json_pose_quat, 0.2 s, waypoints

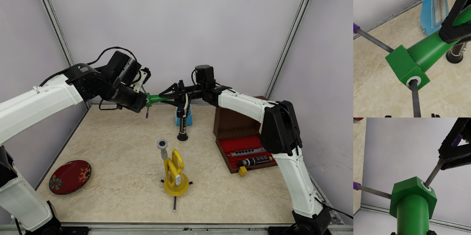R 409 61 282, -14 98 -10, -21 7 98, 26. L 341 139 307, 70 -21 -68, -43 -88 -18, 29. Camera -170 7 659, 77 0 -64, 0 -100 0
{"right": {"position": [0.409, 0.061, 0.282], "rotation": [0.018, -0.125, 0.732, 0.669], "gripper": 0.026}, "left": {"position": [0.341, 0.139, 0.307], "rotation": [0.008, 0.885, -0.240, 0.399], "gripper": 0.029}}

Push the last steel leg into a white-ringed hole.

{"right": {"position": [0.411, 0.063, 0.275], "rotation": [0.017, -0.113, 0.739, 0.664], "gripper": 0.016}, "left": {"position": [0.318, 0.148, 0.321], "rotation": [0.010, 0.884, -0.239, 0.402], "gripper": 0.030}}
